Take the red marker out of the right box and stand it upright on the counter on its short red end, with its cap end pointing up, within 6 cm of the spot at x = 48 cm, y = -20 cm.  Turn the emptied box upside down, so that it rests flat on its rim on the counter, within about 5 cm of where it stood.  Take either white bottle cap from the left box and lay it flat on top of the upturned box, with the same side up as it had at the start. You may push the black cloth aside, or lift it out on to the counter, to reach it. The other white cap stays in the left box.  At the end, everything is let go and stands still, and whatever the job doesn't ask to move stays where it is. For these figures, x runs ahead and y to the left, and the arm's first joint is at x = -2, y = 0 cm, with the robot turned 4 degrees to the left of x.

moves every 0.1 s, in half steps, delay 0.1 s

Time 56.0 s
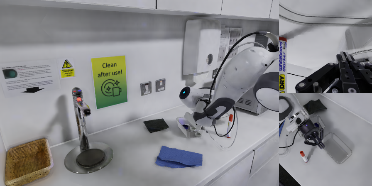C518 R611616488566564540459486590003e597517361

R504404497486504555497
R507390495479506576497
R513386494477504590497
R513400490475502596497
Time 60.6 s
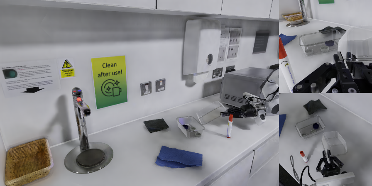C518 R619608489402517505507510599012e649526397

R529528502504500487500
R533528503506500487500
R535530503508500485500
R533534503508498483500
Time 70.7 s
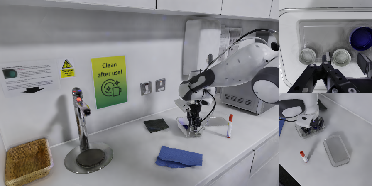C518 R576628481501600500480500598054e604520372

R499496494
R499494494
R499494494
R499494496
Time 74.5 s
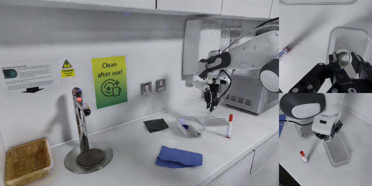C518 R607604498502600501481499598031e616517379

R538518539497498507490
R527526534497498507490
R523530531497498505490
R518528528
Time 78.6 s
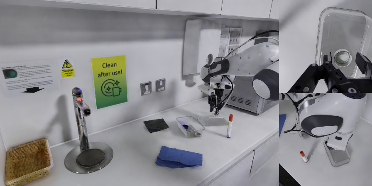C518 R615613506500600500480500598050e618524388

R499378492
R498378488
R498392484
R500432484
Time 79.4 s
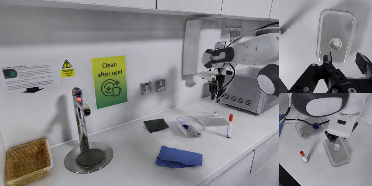C518 R615593506501600501480499598050e620521386

R499494494
R495494497
R496496499
R496496499
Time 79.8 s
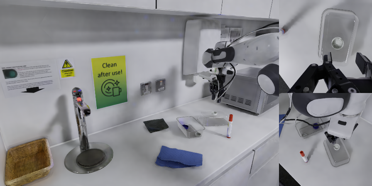C518 R615593506501600500480500598050e620521386

hold
hold
hold
hold
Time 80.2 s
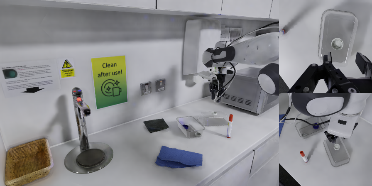C518 R615592506500600500480500598050e621520386

hold
hold
hold
hold
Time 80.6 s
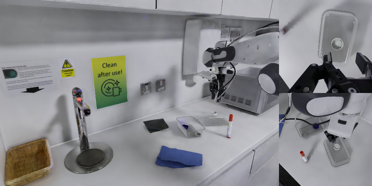C518 R615592506500600500480500598050e621520386

hold
hold
hold
hold
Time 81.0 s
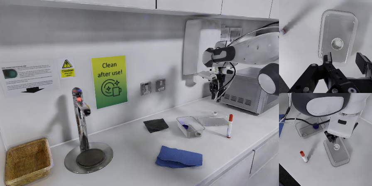C518 R615592506500600500480500598050e621520386

hold
hold
hold
hold
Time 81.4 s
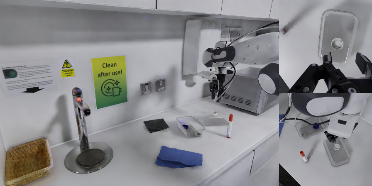C518 R615592506500600500480500598050e621520386

done
